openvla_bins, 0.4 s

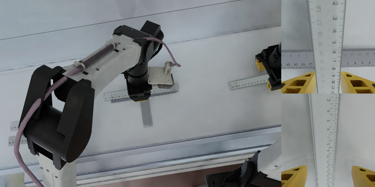R 383 -52 730, 7 42 91, 22 88 -42, 53. L -3 -8 741, 5 43 90, 13 89 -43, 27. Camera 717, -8 -39 -92

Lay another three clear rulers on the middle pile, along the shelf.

132 130 134 128 128 128 146 130 129 133 128 128 128 59
